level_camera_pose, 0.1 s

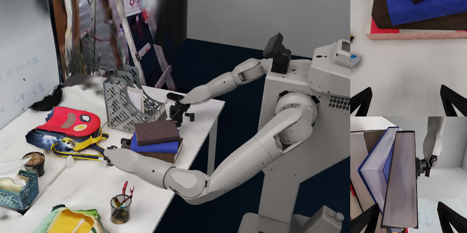R -20 1233 1743, -36 3 -93, -1 -100 -2, 75. L -235 1266 1448, 18 77 62, 96 0 -28, 89. Base. Camera 1360, 0 56 83, 100 0 0
R495808686464503407499400498075 L441816612518577562596500472089 B500500500

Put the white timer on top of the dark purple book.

R494808686464502407499400498079 L441816612518576562596500472090
